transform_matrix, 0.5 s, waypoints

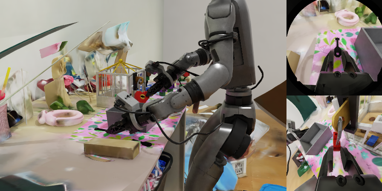R 246 24 61, 55 69 -47, 53 -72 -45, 16. L 285 295 18, 88 -13 -46, -14 -99 1, 17. Camera -66 1226 368, 26 -94 -24, -96 -26 0
right matrix: 0.653 0.526 0.545 0.246 0.004 -0.722 0.692 0.024 0.757 -0.450 -0.474 0.061; gripper: 0.016
left matrix: 0.457 -0.137 0.879 0.285 -0.051 -0.990 -0.128 0.295 0.888 0.014 -0.459 0.018; gripper: 0.017

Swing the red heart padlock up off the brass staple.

right matrix: 0.659 0.510 0.552 0.247 0.010 -0.740 0.672 0.019 0.752 -0.438 -0.493 0.057; gripper: 0.000
left matrix: 0.462 -0.155 0.873 0.283 -0.051 -0.988 -0.148 0.289 0.885 0.024 -0.464 0.008; gripper: 0.030
